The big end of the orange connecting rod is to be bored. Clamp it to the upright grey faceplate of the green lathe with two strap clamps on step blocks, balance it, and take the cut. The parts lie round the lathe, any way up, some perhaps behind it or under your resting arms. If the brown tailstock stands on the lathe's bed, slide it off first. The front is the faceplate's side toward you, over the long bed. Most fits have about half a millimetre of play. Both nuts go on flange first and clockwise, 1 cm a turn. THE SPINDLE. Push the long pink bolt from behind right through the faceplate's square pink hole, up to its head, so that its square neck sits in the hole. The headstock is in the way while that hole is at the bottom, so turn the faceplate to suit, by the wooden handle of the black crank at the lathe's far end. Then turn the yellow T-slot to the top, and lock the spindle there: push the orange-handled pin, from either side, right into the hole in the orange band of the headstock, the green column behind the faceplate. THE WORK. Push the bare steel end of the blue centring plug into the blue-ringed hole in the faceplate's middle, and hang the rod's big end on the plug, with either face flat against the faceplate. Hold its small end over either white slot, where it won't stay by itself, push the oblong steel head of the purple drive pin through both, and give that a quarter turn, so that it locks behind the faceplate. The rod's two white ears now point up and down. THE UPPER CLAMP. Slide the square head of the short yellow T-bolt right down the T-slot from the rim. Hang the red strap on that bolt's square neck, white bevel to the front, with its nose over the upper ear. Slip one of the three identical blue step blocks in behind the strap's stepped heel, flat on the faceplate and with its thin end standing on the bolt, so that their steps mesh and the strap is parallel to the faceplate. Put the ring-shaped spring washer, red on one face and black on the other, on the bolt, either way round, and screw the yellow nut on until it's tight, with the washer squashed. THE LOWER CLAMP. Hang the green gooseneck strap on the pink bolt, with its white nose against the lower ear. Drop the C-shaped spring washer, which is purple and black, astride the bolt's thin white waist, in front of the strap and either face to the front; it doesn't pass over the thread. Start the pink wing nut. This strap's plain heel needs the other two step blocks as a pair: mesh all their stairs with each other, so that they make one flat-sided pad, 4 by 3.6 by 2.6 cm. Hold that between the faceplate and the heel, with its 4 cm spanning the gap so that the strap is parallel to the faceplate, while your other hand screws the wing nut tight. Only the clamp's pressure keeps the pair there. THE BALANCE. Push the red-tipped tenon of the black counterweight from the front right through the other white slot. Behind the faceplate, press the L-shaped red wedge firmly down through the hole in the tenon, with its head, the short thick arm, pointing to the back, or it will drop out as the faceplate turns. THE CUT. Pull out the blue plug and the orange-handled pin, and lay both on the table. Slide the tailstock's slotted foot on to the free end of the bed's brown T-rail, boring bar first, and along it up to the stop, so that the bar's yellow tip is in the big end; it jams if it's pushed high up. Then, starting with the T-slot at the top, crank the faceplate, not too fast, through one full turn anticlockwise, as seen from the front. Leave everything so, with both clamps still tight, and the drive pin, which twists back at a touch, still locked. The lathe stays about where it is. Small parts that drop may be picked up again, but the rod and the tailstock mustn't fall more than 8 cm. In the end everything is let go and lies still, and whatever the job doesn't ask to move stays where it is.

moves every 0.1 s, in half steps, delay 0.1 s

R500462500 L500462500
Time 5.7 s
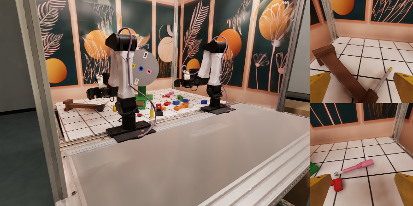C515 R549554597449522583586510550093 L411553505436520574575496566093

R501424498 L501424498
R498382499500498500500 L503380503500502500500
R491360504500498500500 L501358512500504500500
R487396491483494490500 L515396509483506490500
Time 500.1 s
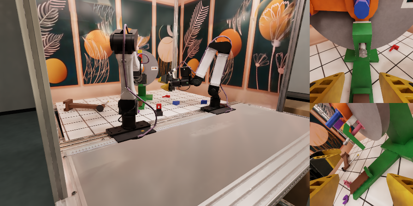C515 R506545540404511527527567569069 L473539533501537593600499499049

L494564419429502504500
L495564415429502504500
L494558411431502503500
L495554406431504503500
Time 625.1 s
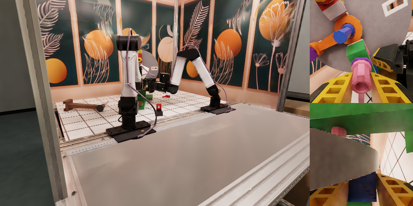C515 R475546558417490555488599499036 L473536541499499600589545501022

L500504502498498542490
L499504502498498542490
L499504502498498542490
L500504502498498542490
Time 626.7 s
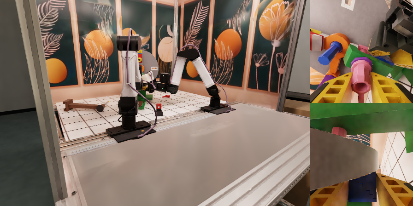C515 R475546558417490555488599499036 L474535542499497600535594503022

L500508500
L500508500
L500508500
L500508500
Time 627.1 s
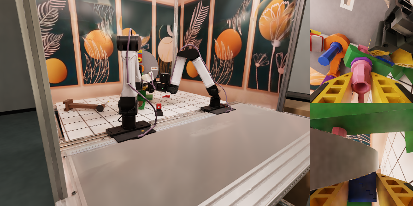C515 R475546558417490555488599499036 L474535542499497600533594503022

L500508500496500499540
L500508500496500499540
L500514502494500500526
L500530502487500499500
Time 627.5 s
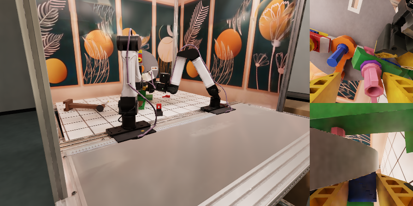C515 R475546558417490555488599499036 L474532542499492600534594507060

L500536502484500500500
L500536502484500500500
L500534502485500500500
L502534501486502485500
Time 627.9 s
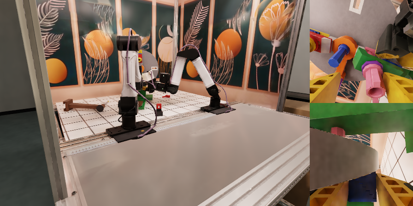C515 R475546558417490555488599499036 L474532542499493600534594507061

L502528500488504470500
L502522500491504457500
L502518500493504448500
L502516500494504446500
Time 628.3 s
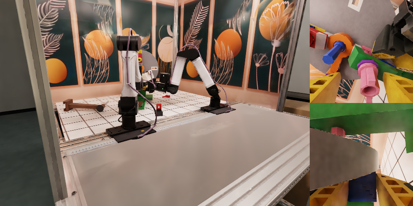C515 R475546558417490555488599499036 L474534542499495600544590504061

L502516500494502444500
L502516500493504442500
L500516500493504442500
L502516500493504442500
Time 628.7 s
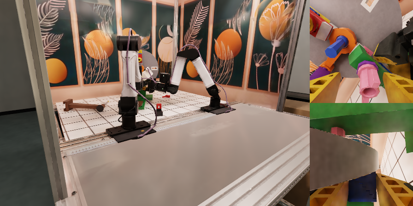C515 R475546558417490555488599499036 L473534542499496600565576504061

L502514500493504442500
L502514500493504442500
L500514500495502441500
L502512500495502441500
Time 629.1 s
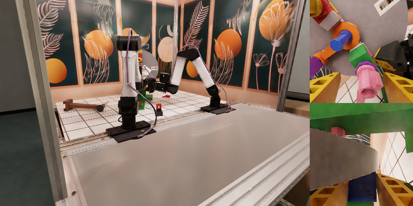C515 R475546558417490555488599499036 L473534542499496600582557503061

L502512500495504441500
L504512499495504441500
L504512499495504441500
L502512500495504441500
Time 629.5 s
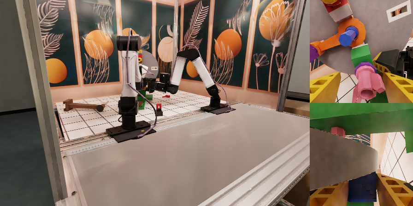C515 R475546558417490555488599499036 L473534542499496600594533502061

L504510499495504441500
L504512499495504441500
L504510499496504443500
L504512501496504443500
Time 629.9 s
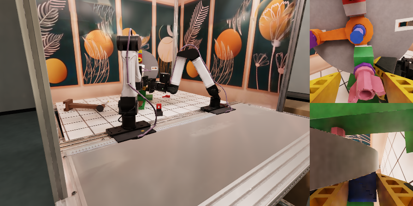C515 R475546558417490555488599499036 L473534542499497600600507501061

L504512501496504443500
L504510501496504443500
L504510501496504443500
L504510501496504443500
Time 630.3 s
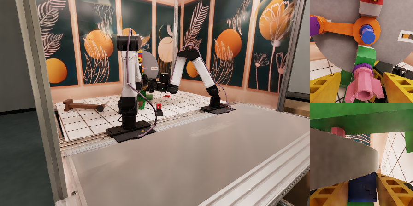C515 R475546558417490555488599499036 L473534542499497600598481500061

L504510501496504443500
L504512501496506443500
L504512501496506443500
L504512501496504443500
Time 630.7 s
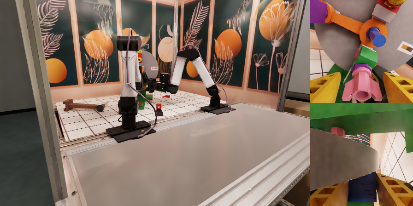C515 R475546558417490555488599499036 L473534542500497600590456499061

L502512500496504443500
L502512500496504443500
L504512501496504443500
L504512501496504443500
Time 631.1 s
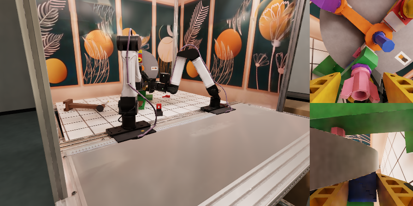C515 R475546558417490555488599499036 L473534542500497600576435498061

L504512501496504443500
L504512501496504443500
L504512501496504443500
L504512501496504443500
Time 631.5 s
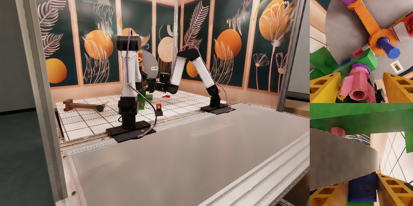C515 R475546558417490555488599499036 L473535542500497600556417497061

L504512501496504443500
L504512501496504443500
L504512501496506445500
L504512501496506445500
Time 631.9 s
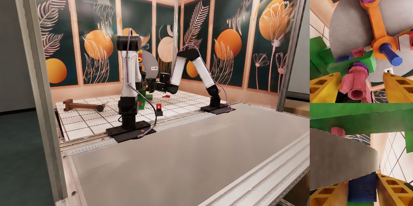C515 R475546558417490555488599499036 L473535542500497600532405497061

L504512501496504445500
L504512501496504443500
L504512501496504443500
L504512501496504445500
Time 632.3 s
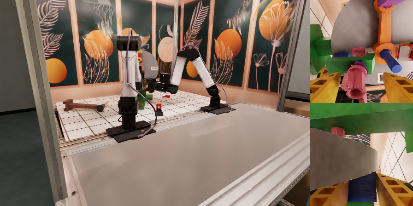C515 R475546558417490555488599499036 L473535542500497600506400497061

L504514501496504445500
L504514501496504445500
L504514501496506445500
L504514501496504460500
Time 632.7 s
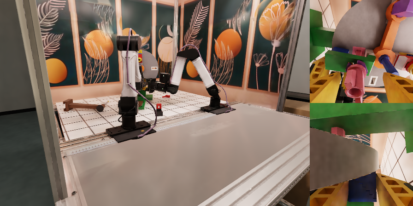C515 R475546558417490555488599499036 L473535542500497600477403497061

L504514501495504474500
L504514501497502486500
L504514501496502493500
L504514501
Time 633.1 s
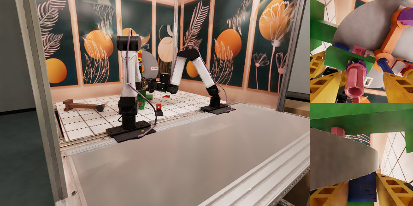C515 R475546558417490555488599499036 L473535542500497600468405497061

L504514501
L504514501
L504514501
L504510499
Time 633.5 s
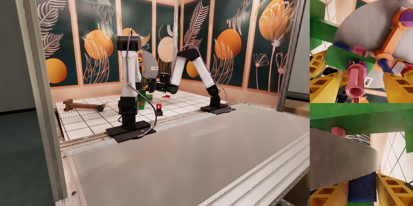C515 R475546558417490555488599499036 L473535542500497600466406497061

L504508499
L504504499
L502504500
L502504500
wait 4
L500502498500500500460
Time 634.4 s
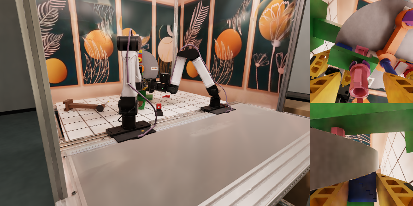C515 R475546558417490555488599499036 L474536542501498600466406498061

L500502498500500500460
L500502498500500500469
L500500498500500500489
L500498498500500500490
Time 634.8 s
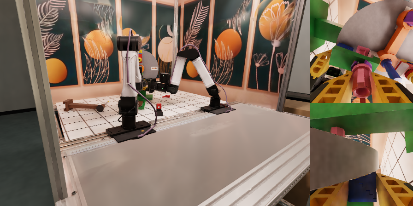C515 R475546558417490555488599499036 L474537542501498600466406499022

L500498498500500500491
L498496499500498485490
L493494498501498473490
L493494498502498475490
L493494498502498483490
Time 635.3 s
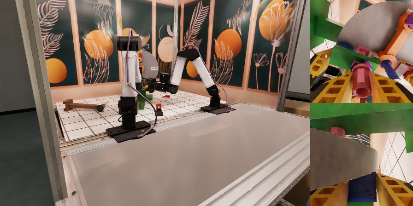C515 R475546558417490555488599499036 L474537542501498600461408499022

L495494497501498489490
L496494499502496493490
L496494499
L496494499
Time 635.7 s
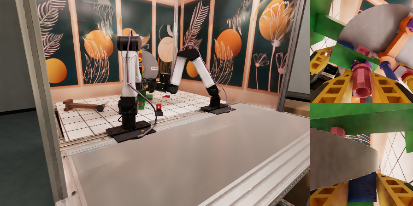C515 R475546558417490555488599499036 L474537542501498600456410499022

L496494499
L496494499
L496494501
L493494506
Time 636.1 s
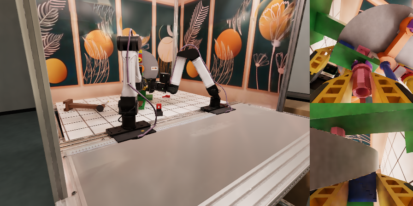C515 R475546558417490555488599499036 L474537542501498600455411499022

L494494510
L495492514
L495492514
L496492517
L495492520
L496492524
L500500500500500500490
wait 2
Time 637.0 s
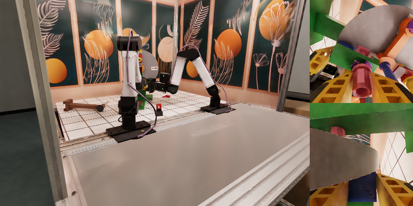C515 R475546558417490555488599499036 L474537542500498600455411499022

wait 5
L500500500499500513490
L501500504500498523490
L500500506501498535490
L501498510500498541490
L499498513501498543490
L500498516499498546490
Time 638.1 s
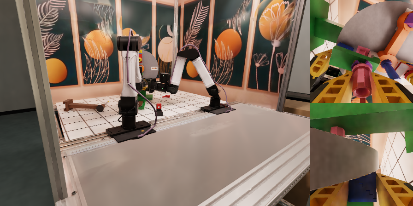C515 R475546558417490555488599499036 L474537542500498600466406499022

L499498521500498549490
L500498523501498551490
L500498523499498554490
L500498523499498554490
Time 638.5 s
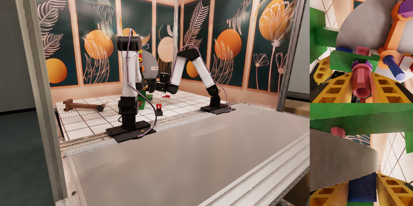C515 R475546558417490555488599499036 L474537542500498600488401498022

L499498521499498554490
L499498521500498556490
L501498518500498556490
L499498519500498556490
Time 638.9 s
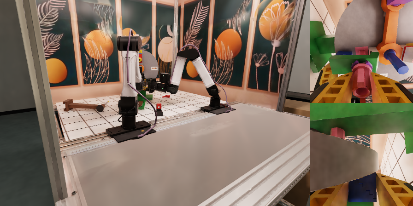C515 R475546559417490556488599499036 L474537542500498600508400498022

L498498517500496556490
L498498515500496556490
L498498515500496556490
L498498515500496556490
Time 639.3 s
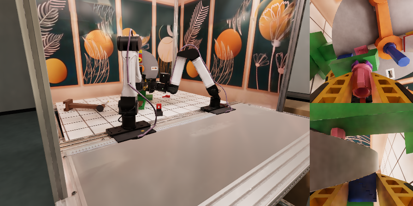C515 R475546559417490556488599499036 L474536542501498600531405498022

L497498513499496554490
L497498513499496554490
L497498513499496552490
L497498513499496552490
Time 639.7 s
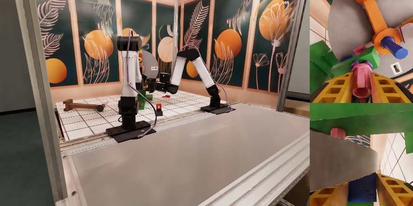C515 R475546559417490556488599499036 L474536542501498600553415498022

L497498513499496552490
L497498513499496552490
L498498517499496552490
L497498519499496554490
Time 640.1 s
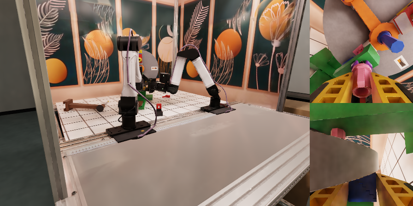C515 R475546559417490556488599499036 L474536542500498600567426498022

L497498521499496554490
L497498521500496556490
L497498521500496556490
L497498521500496556490
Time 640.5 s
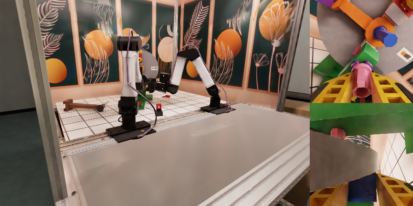C515 R475546559417490556488599499036 L474536543500498600583444499022

L497496521500496556490
L497498519499496554490
L497498519500496556490
L497498519500496556490
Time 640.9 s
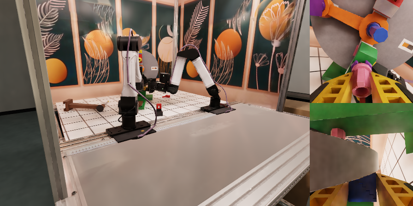C515 R475546559417490556488599499036 L474536543500498600593462499022

L497498519499496544490
L497498519500496531490
L497498519499498521490
L497498519500498516490
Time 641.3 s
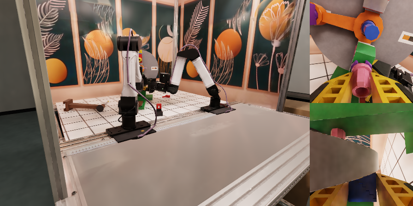C515 R475546559417490556488599499036 L474536543500498600597474499022

L500500500500500500490
hold
hold
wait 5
L500500500501498527490
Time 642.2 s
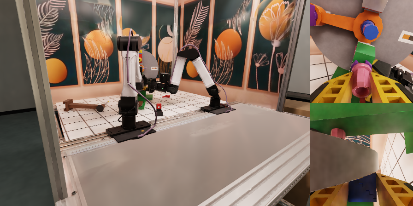C515 R475546559417490556488599499036 L474536543500498600597475499022

L500500500501498551490
L500500500500496574490
L499500504500496589490
L500500506500496597490
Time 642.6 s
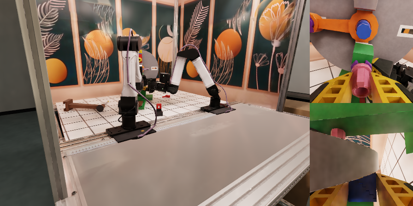C515 R475546559417490556488599499036 L474536543500498600600493500022

L501500510501494601490
L499500513502494603490
L500500515502494603490
L501500518502494603490
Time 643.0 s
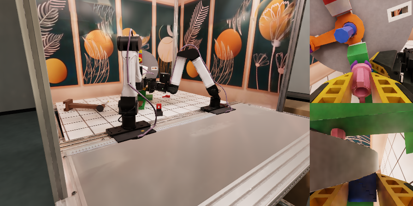C515 R475546559417490556488599499036 L475536543500498600594534500022

L499500521502494603490
L499498521502494603490
L499498521502494603490
L499498519502494605490
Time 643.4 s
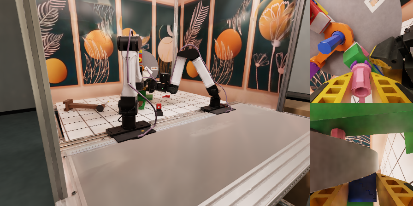C515 R475546559417490556488599499036 L475536543500498600568574502022

L501498518503494607490
L501498518501494607490
L500500500500500500490
L500500500500500500490
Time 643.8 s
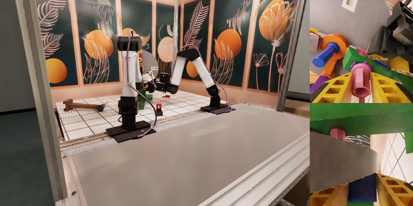C515 R475546559417490555488599499036 L475536543500498600542591502022

hold
hold
hold
R500500500502500500517 L500500500500500500527
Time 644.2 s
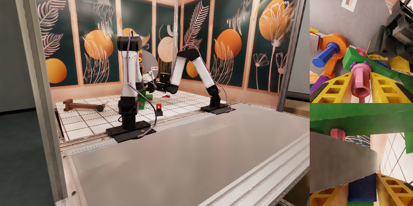C515 R475546559417490555488599499036 L475536543500498600542591502022

R500500500502500500517 L500500500500500500527
R500500500502500500513 L500500500500500500518
R503500503
R503500505
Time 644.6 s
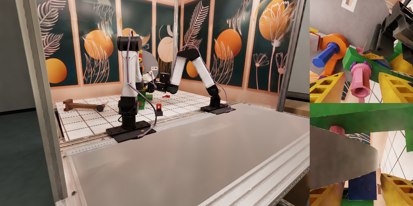C515 R474546558416490554488599499051 L475536543500498600542591502048

R503500505
R511500501 L500500485
R515502496 L500502469
R523504492 L498500461
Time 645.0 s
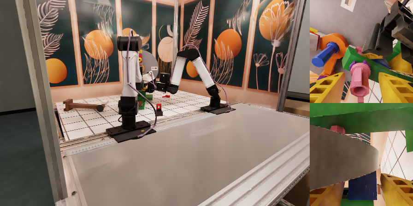C515 R475546558416490554488599500051 L475537542500499600542591501048

R526502489 L499484463
R528496489 L498474469508500498500
R529492491 L499474471508500498500
R529494493498506500500 L493472473507498496500
